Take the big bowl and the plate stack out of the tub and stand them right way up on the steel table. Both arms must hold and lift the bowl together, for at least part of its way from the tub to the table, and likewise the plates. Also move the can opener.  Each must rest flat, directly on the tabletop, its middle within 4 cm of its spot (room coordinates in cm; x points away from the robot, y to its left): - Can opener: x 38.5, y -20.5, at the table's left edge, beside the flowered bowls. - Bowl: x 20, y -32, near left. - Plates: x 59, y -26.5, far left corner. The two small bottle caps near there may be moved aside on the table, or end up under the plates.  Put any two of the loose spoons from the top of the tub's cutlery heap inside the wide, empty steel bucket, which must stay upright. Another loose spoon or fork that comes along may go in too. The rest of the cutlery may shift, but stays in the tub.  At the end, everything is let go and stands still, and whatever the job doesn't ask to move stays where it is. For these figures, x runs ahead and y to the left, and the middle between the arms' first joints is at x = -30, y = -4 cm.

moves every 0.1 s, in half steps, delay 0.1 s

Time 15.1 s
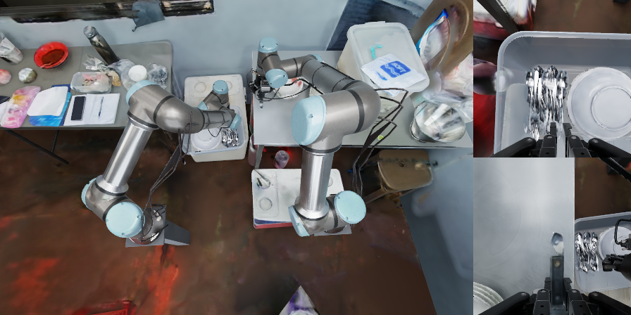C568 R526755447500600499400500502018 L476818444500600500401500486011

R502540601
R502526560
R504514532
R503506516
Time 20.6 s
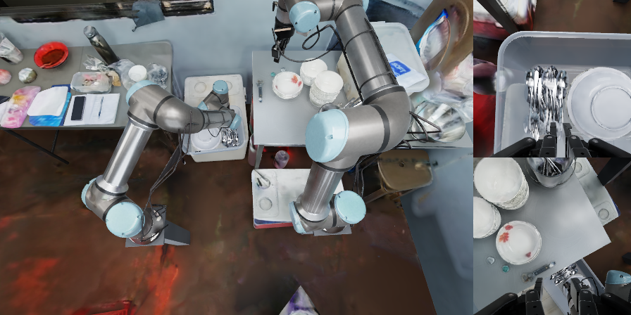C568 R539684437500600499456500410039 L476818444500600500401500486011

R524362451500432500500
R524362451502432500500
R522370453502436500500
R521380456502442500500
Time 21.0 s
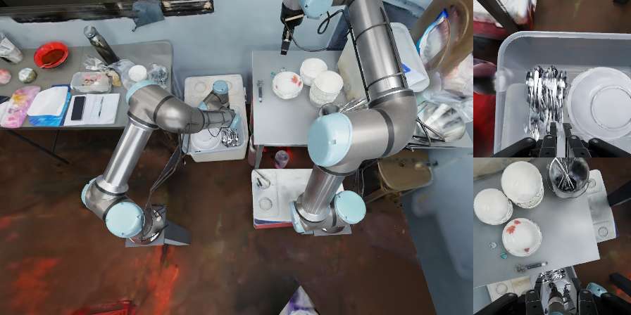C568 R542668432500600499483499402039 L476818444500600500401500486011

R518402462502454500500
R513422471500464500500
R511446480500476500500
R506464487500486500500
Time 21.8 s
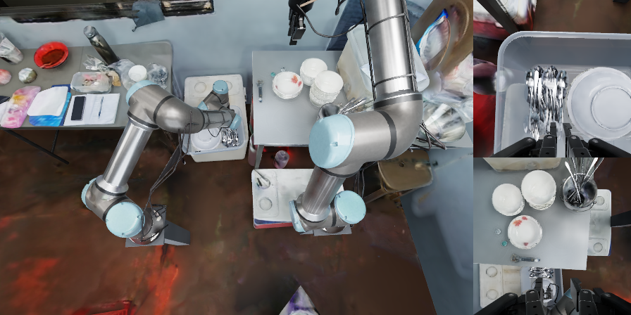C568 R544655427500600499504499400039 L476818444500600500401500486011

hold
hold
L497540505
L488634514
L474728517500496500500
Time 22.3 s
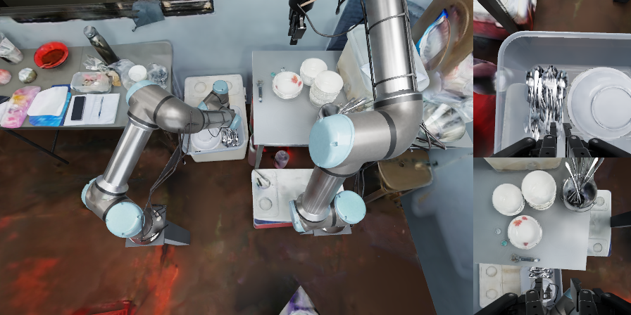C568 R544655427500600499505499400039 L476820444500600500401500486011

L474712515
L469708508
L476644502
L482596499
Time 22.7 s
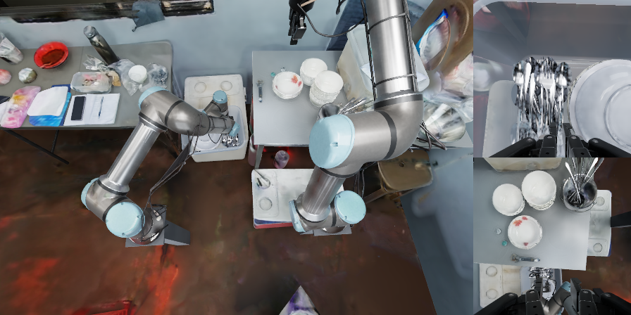C568 R544655427500600499505499400039 L473845446500600500401500485011

L487556498
L494530499
L496516499
L498510498
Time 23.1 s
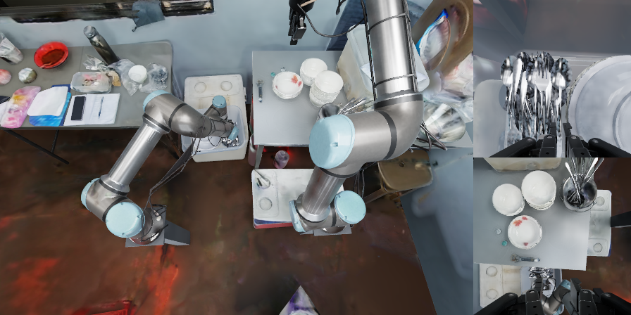C568 R544655427500600499505499400039 L472851446500600500401500485011

L498506498
L498504498
hold
hold
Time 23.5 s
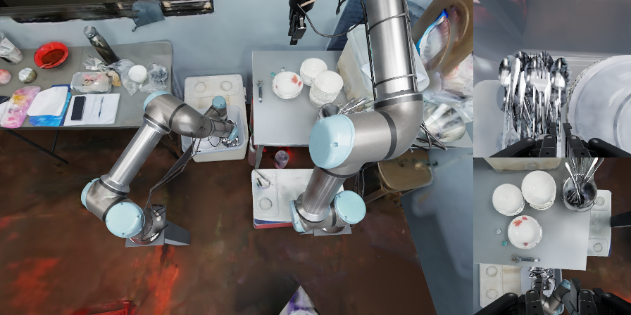C568 R544655427500600499505499400039 L472852446500600500401500485011

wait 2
L502498498
L502500498
L501500496
L503502493
L503502493
L503502493
L503502493
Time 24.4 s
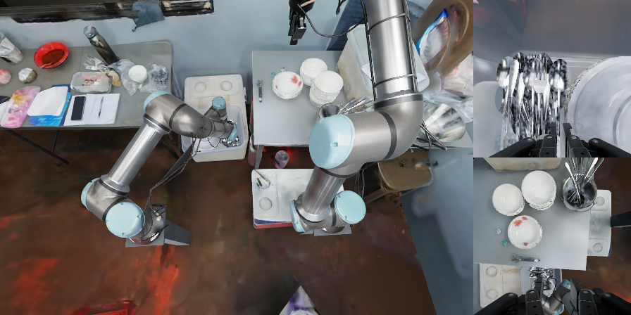C568 R544655427500600499505499400039 L472852445500600500401500484011

L503502493500502500500
L503502493
L505502493
L505502493
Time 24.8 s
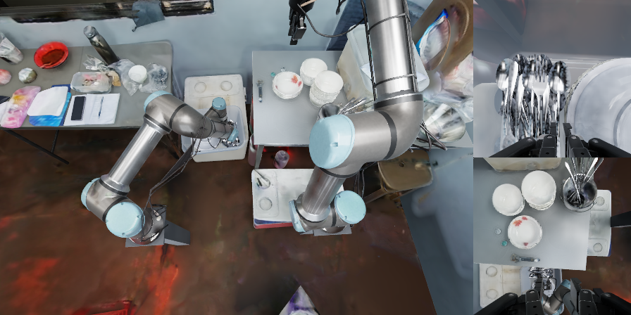C568 R544655427500600499505499400039 L472853444500600500401500485011

L505502493
L503502493
L503504493
L503504493
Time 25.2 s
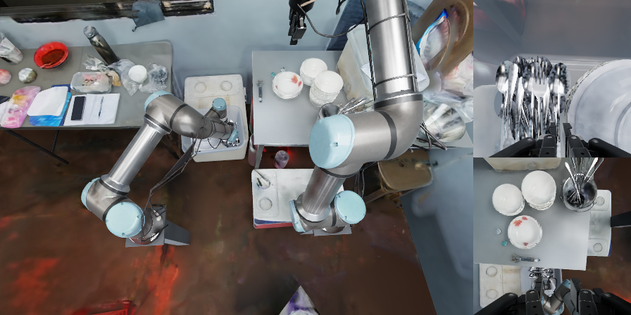C568 R544655427500600499505499400039 L472853443500600500401500485011

L503502495500502500500
L503504493
L503504493
L503504493
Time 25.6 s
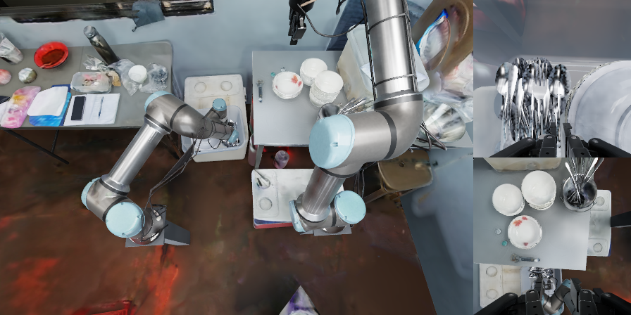C568 R544655427500600499505499400039 L472853443500600500401500486011

L503504491
L503506491
L503506491
L503506491500502500500
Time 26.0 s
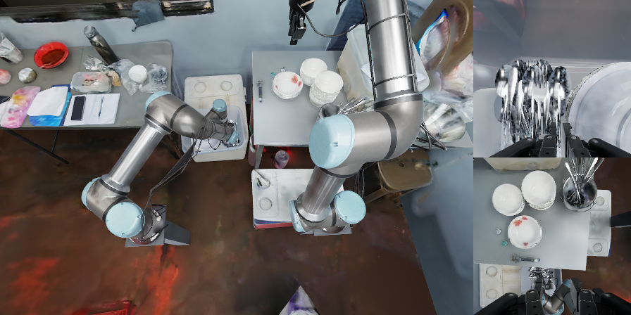C568 R544655427500600499505499400039 L473854442500600500401500486011

L501506494
L501506494
L501506494
L501506492
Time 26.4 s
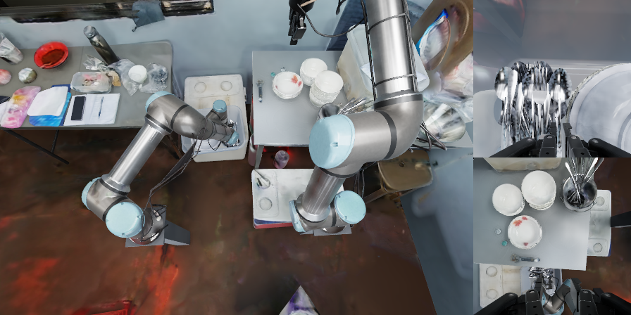C568 R544655427500600499505499400039 L473854441500600500401500487011

L501506492
L501506492
L501506492
L501506492500502500500
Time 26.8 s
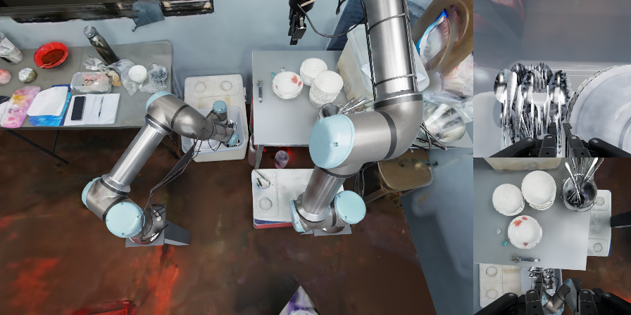C568 R544655427500600499505499400039 L473855440500600500401500487011

L501504494
L501506496
L502508498
L500508498
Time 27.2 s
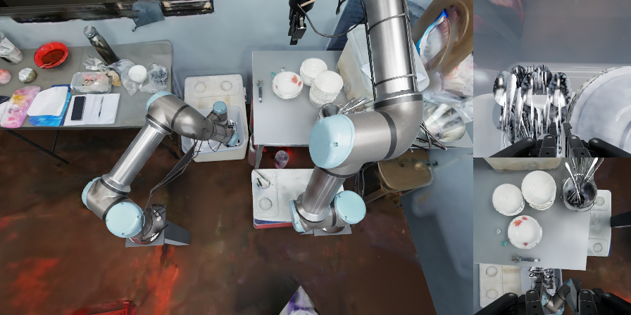C568 R544655427500600499505499400039 L473855440500600500401500488011

L500510498
L500508500
L502508500
L502508502
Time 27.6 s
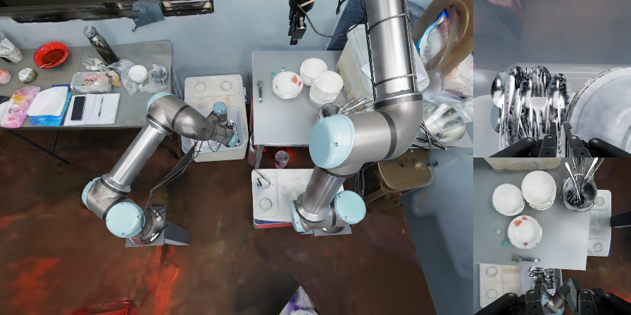C568 R544655427500600499505499400039 L473856439500600500401500488011

L502510502
L502510502
L502510502
L500510502
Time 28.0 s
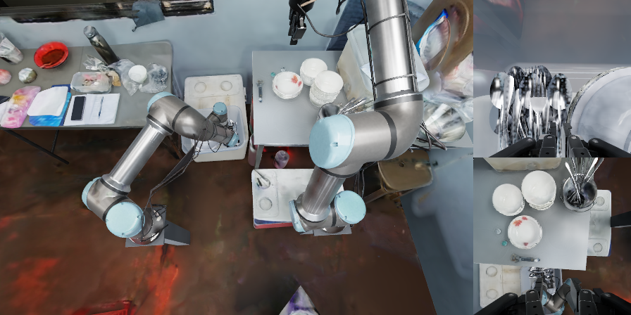C568 R544655427500600499505499400039 L473857439500600500401500488011

L500508502
L500508502
L500508502
L500508502
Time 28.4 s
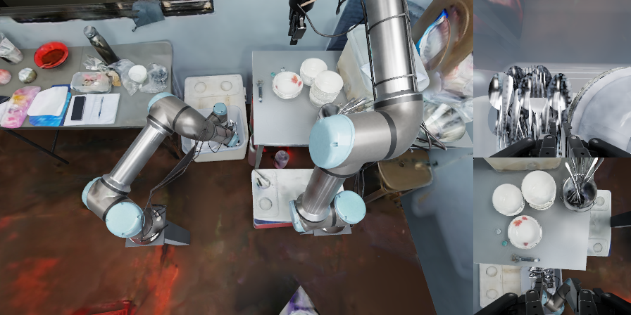C568 R544655427500600499505499400039 L473858439500600500401500488011

L500510502
L500510502
L500510502
L500508502
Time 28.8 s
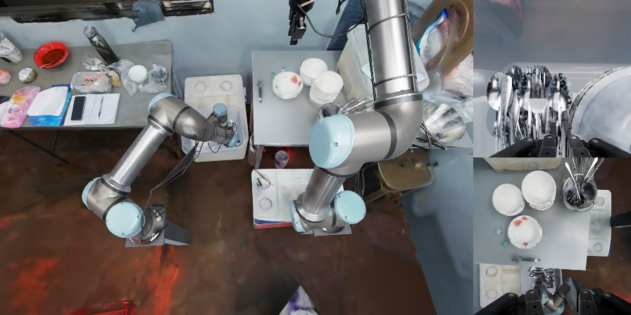C568 R544655427500600499505499400039 L473859439500600500401500488011

L502508502
L500508502
L502508502
L500510502
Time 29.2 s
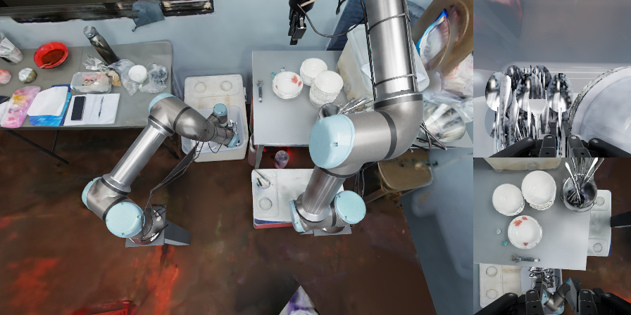C568 R544655427500600499505499400039 L473860439500600500401500488011

L500510502
L500510502
L500510502
L500508502
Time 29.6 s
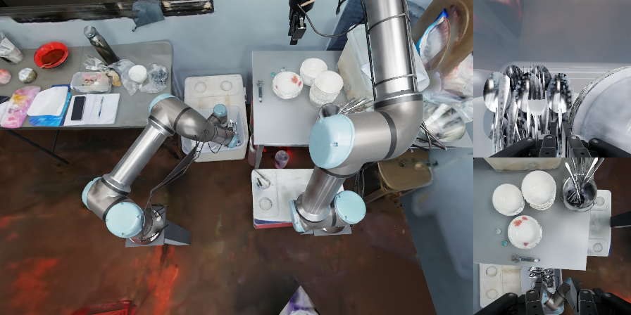C568 R544655427500600499505499400039 L473861439500600500401500488011

L500508502
L502508502
L502508502
L502510502
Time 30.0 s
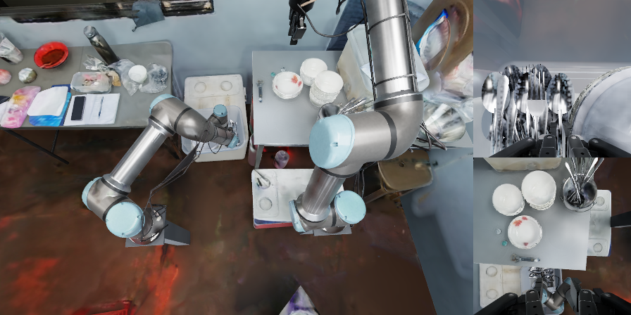C568 R544655427500600499505499400039 L473862439500600500401500488011

L500500500
L500500500
L500498498
hold
L500498498500500500488
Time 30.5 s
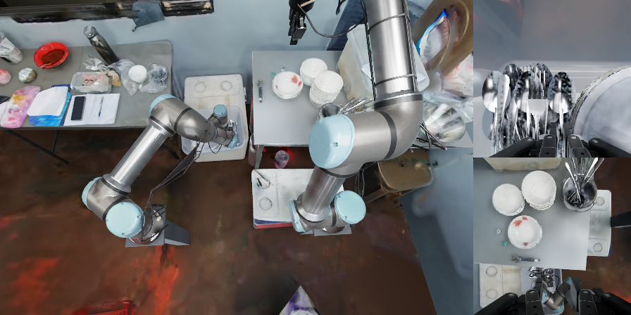C568 R544655427500600499505499400039 L473862439501600500401501488011

L500498498500500500488
L500498500500500500488
hold
L500498502500500500495
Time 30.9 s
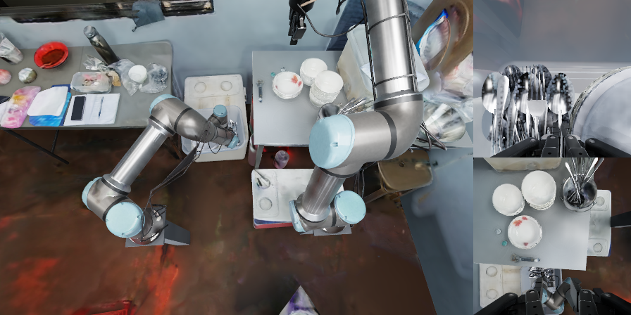C568 R544655427500600499505499400039 L473862439501600500401501488005

L500498502500500500495
L500498502500500500495
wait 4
L500492502
L500486502
L500472502
L500460502
L500434502
L500412502
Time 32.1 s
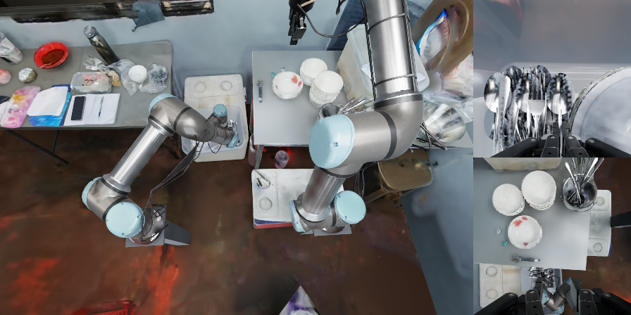C568 R544655427500600499505499400039 L473860439500600500401500488005

L500424502
L500442502
L500464502
L500480502
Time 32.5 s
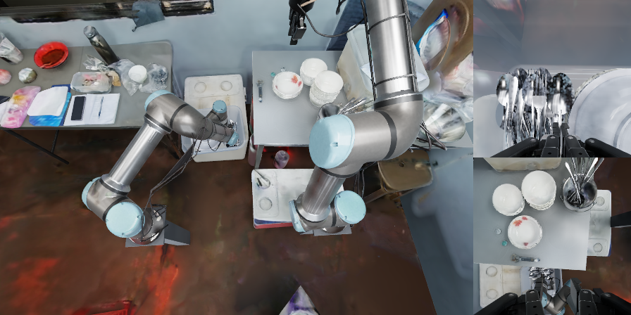C568 R544655427500600499505499400039 L473851439500600500401500488005

L501490504
hold
hold
L500506502
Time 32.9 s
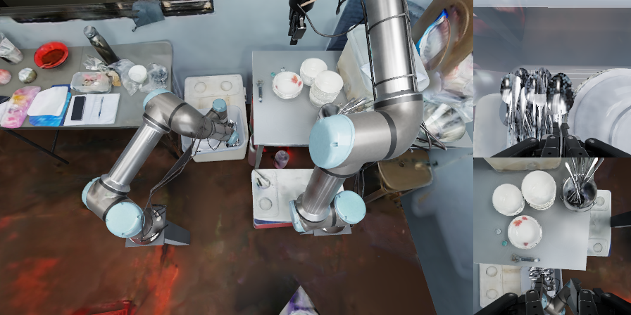C568 R544655427500600499505499400039 L473849439500600500401500488005

L500506502
L500506500
L500508498
L498506498
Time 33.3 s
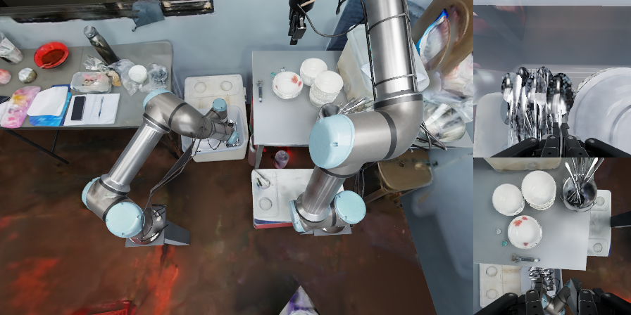C568 R544655427500600499505499400039 L473849440501600500401501488005

L500504498
hold
hold
hold
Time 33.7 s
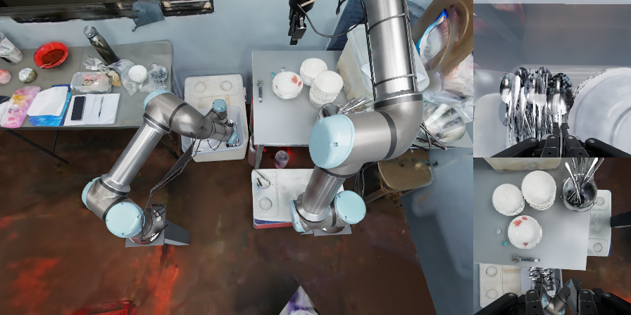C568 R544655427500600499505499400039 L473850439501600500401501488005

hold
L500470500
L500444500
L500398500
L502360502
L502334500502504498495
L504318499504508497495
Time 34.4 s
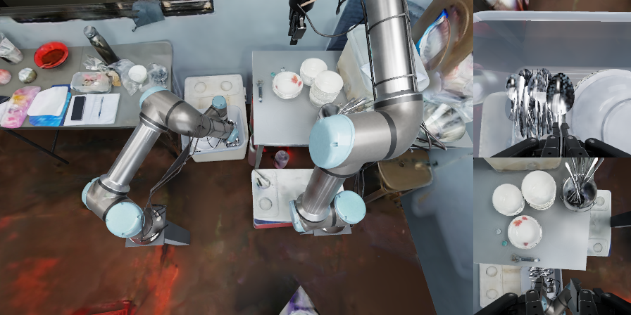C568 R544655427500600499505499400039 L473838439500600500401500488005

L504356499504508497495
L510352496507516495495
L515348493512524490495
L521332492516534487495
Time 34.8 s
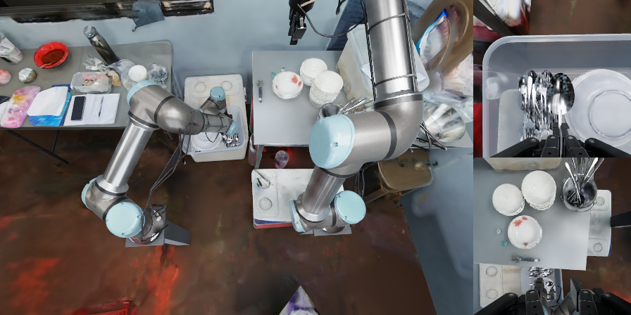C568 R544655427500600499505499400039 L474819439502600502400502492005

L525318492521542482495
L521356492518534485495
L521352492518536485495
L523348492520538484495
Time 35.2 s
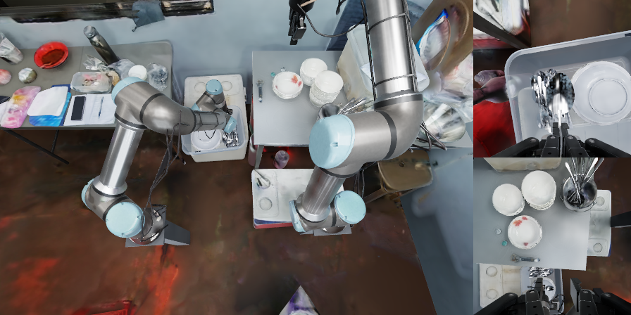C568 R544655427500600499505499400039 L476800438509599509401509508005

L527332489521542482495
L530318489523548482495
L525356490518538485495
L529352489520538484495
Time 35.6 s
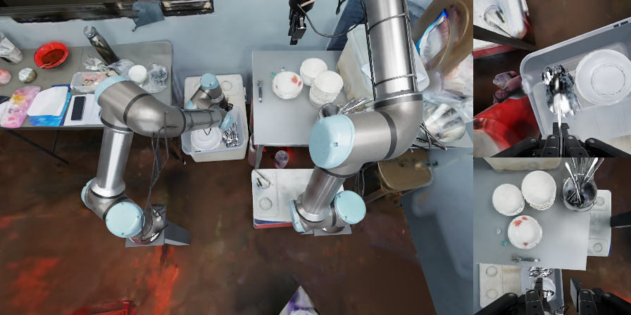C568 R544655427500600499505499400039 L479780437518597515404514526005

L533348490520540484495
L541336489523544482495
L549322487525550479495
L541360489520540484495
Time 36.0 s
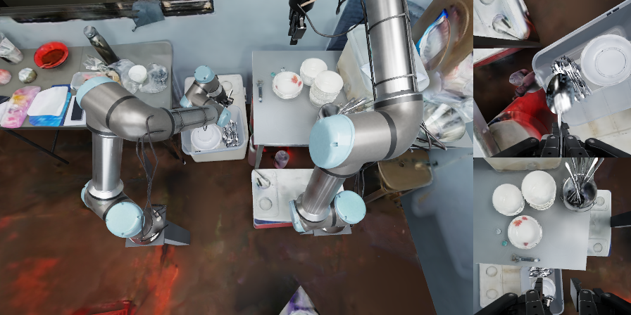C568 R544655427500600499505499400039 L483763436528594519411518543005

L547358488519540482495
L552354485521542482495
L564342483523546482495
L574328483525552479495
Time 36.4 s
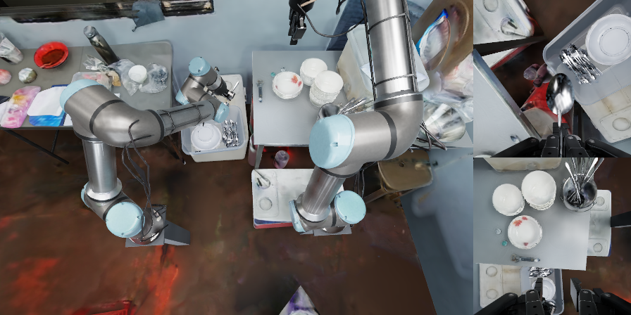C568 R544655427500600499505499400039 L489746435538590521422519559005

L560364485520540484495
L566364484521542482495
L572362483521544482495
L584350483525548479495
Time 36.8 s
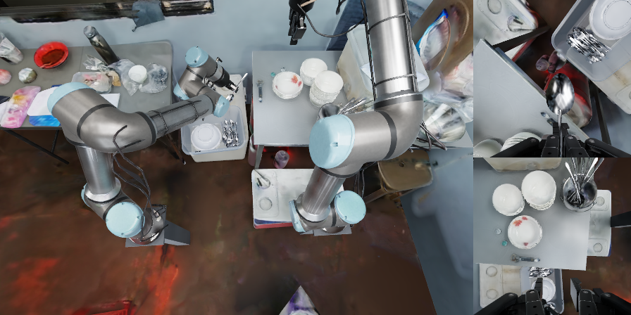C568 R544655427500600499505499400039 L497729433548585520435519574005

L594338481527552479495
L576372485521540482495
L580370482521542482495
L582366482521544482495
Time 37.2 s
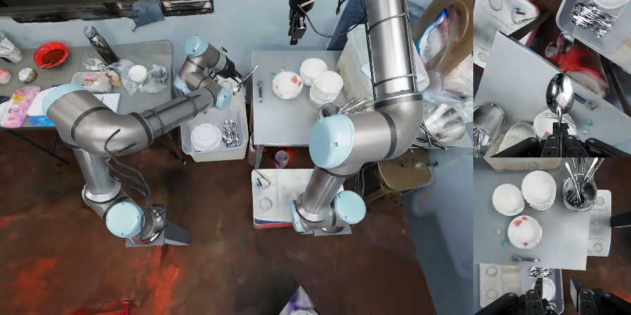C568 R544655427500600499505499400039 L507712431558579518452516586005

L592354480523548480495
L600342478525552479495
L578374482521540482495
L578376482521540482495
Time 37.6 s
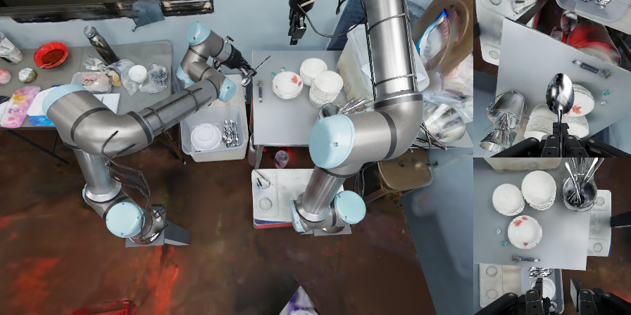C568 R544655427500600499505499400039 L518695429568573513471510595005

L580380482521540482495
L576386483520538484495
L570392484518536487495
L551422487512528490495
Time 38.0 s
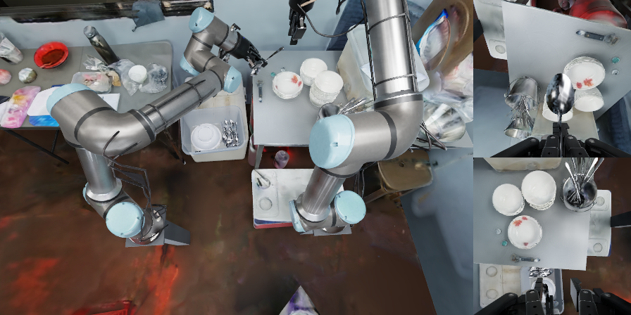C568 R544655427500600499505499400039 L526683428573567508485504599005

L533448490509518494495
L519472495506510497495
L510486496502506498495
L506494497
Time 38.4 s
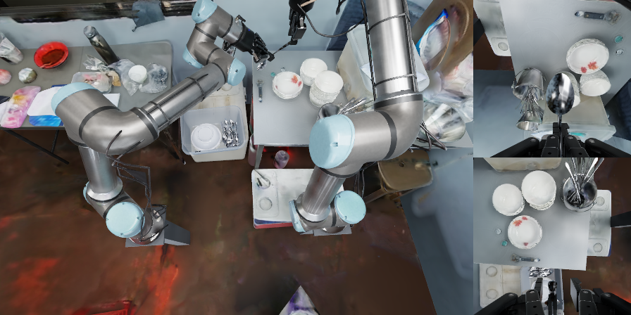C568 R544655427500600499505499400039 L530675427576565504494500600005

L504496499
hold
hold
hold
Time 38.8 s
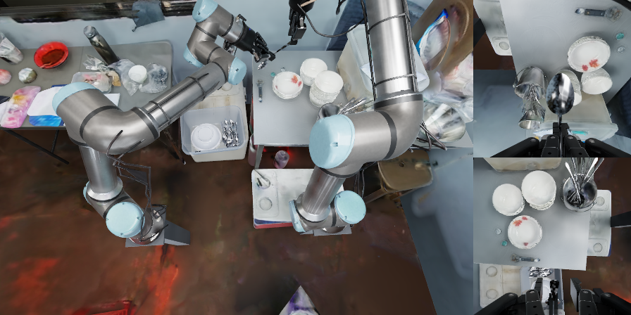C568 R544655427500600499505499400039 L531675426576564503495500600005

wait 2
R496508501
R492516499
R492518499
R488522500
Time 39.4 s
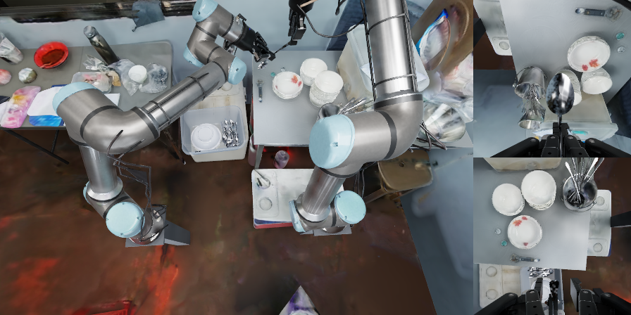C568 R544656427500600499505499400039 L531675427576564503495501600005

R487522498
R487522498
R489522498
R489520498
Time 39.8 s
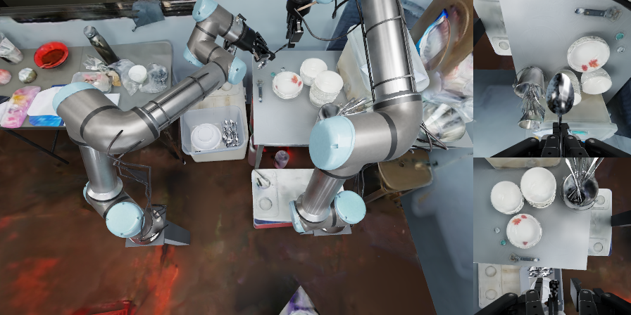C568 R543658427500600499505499400039 L531675427576564503495501600005

R490518500
R492516499
R492512499
R494512499
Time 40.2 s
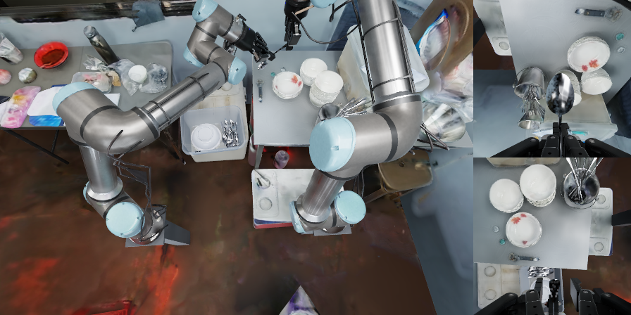C568 R542661427500600499505499400039 L531675427576564503495501600005

R494510499
R494510499
R494510499
R494510499
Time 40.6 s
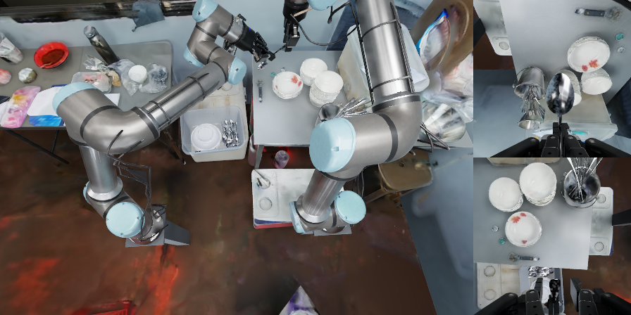C568 R541663427500600499505499400039 L531675427576564503495501600005

R494508499
R496508499
R496506499
R496506499
